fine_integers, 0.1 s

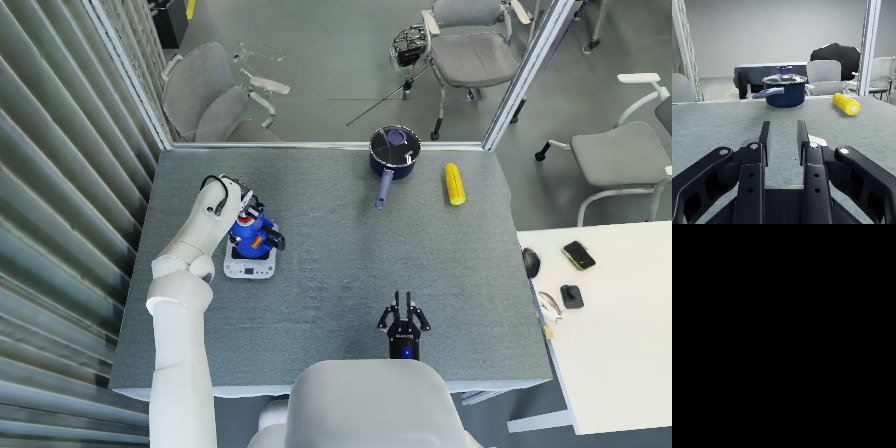R 410 -186 132, 100 -7 7, -6 -100 -4, 27. L 626 234 252, 40 9 -91, 49 82 30, 20. Camera 45 15 1211, 48 -3 -88, -3 -100 1
40975,-18563,13230,21261,-1087,22812,2677,62575,23442,25212,7890,26448,2936,1961

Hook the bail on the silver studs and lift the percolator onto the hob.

40983,-18559,13237,21276,-1100,22797,2630,62372,22202,25079,8121,26548,2586,0
